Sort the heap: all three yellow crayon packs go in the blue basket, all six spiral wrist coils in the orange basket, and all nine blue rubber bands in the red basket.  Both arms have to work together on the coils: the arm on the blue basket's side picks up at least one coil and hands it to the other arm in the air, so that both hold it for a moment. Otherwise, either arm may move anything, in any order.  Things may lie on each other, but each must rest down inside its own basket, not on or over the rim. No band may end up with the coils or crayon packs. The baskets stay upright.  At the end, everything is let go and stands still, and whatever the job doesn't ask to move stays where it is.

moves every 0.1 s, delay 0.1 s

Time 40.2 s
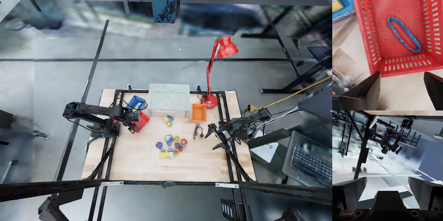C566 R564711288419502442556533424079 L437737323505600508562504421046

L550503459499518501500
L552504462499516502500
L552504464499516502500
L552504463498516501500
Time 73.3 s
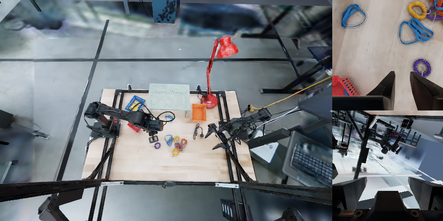C566 R564711288419502442556533424079 L485716308531594511526502404016

L544471462502493494500
L545470462499494488500
L545470462497494483500
L547479463496493482500
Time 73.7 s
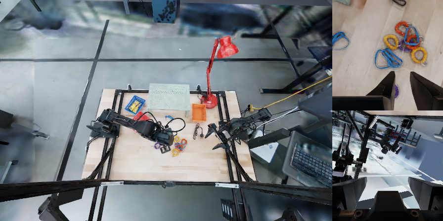C566 R564711288419502442556533424079 L501706295542590514534499406016

L548486464496493484500
L539518481499496495500
L528546496503499504500
L520563506504500508500
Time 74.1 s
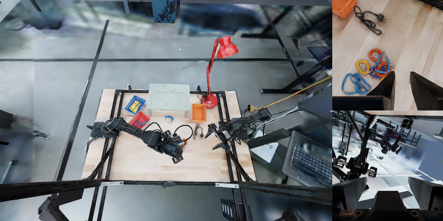C566 R564711288419502442556533424079 L519711284552584516540493409016

L518564508504500507500
L517560507503500505500
L517558508502500505500
L513545505501500503500
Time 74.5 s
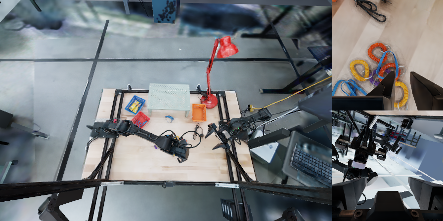C566 R564711288419502442556533424079 L526735287545587520541500409016

L510534504
L505517502
L501506501
hold
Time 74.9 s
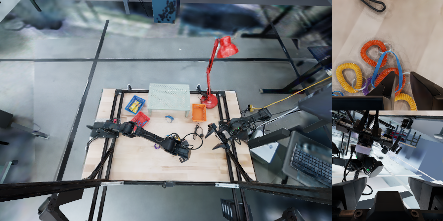C566 R564711288419502442556533424079 L528744289544588520541501409016

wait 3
L506513503501500502500
L511524504
L512526505
L510522504
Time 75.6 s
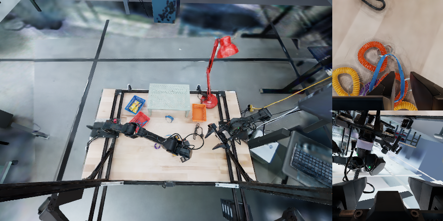C566 R564711288419502442556533424079 L531752290542588521541502409016

L510517504
L509516503
L505509502
L502503501
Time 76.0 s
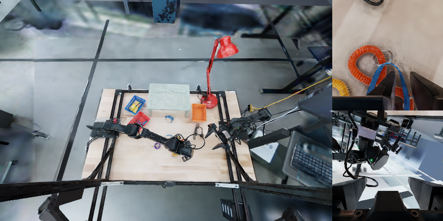C566 R564711288419502442556533424079 L534757292542588521541502409016

L500500499500500500485
L501499499500500500485
L500500499500500500494
hold
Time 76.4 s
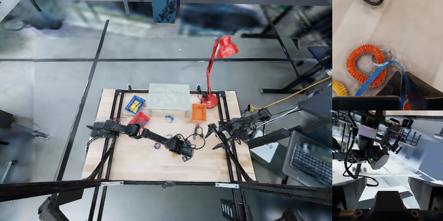C566 R564711288419502442556533424079 L534757291542588521541502409004

hold
hold
L496491498
L492482497
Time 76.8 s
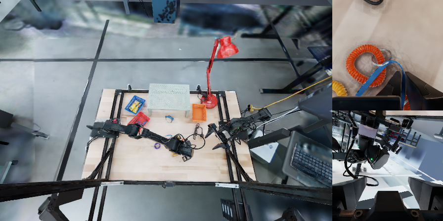C566 R564711288419502442556533424079 L533757291542588521540502409004

L486473495
L483469493
L485472493
L488476495
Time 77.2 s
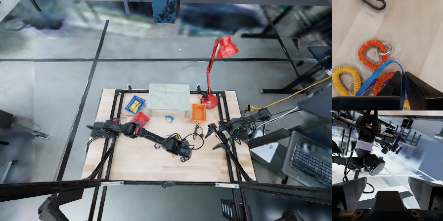C566 R564711288419502442556533424079 L528745288543588521540502408004

L493487498
L497496499
hold
hold
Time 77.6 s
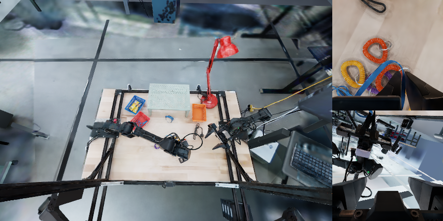C566 R564711288419502442556533424079 L526742288542588521540502408004

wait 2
L490499507500503500497
L480497516500505500497
L467496527500508500497
L457494533500510500497
L451494538500511500497
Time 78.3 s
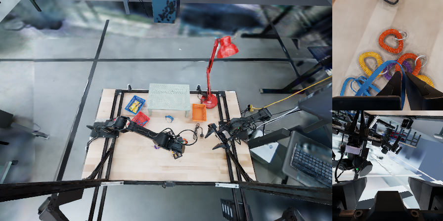C566 R564711288419502442556533424079 L516740295544588517533502406004

L449493539500512500497
L448493539500512500497
L448492539500512500497
L449492539500512500497
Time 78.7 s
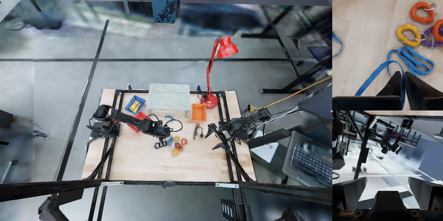C566 R564711288419502442556533424079 L493736313545589509516502401004

L448493539500512500497
L448493540500512500497
L448492540500512500497
L448492539501512500497
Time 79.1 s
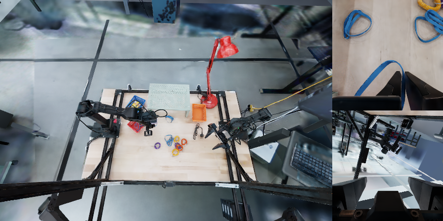C566 R564711288419502442556533424079 L474733327546589501501501400004

L447492539501512499497
L458508531500510500497
L469524523500508500497
L485539511500504500497
